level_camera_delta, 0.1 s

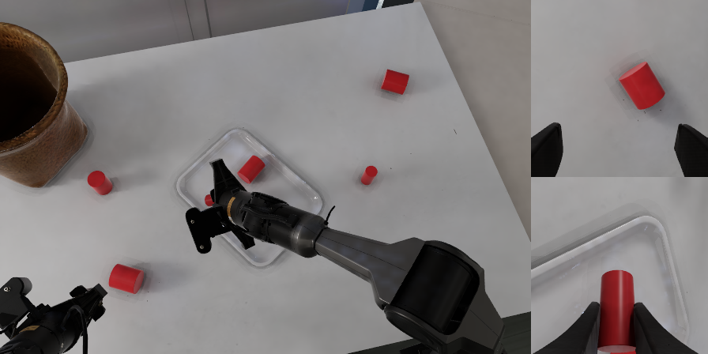R -84 828 274, -36 84 40, -33 -52 79, 23. L -294 749 65, -1 91 41, 75 -26 61, 76. Camera 901, 0 93 36, 100 0 0

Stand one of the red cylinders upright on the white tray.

R504503506509485479477 L504504515488489488499
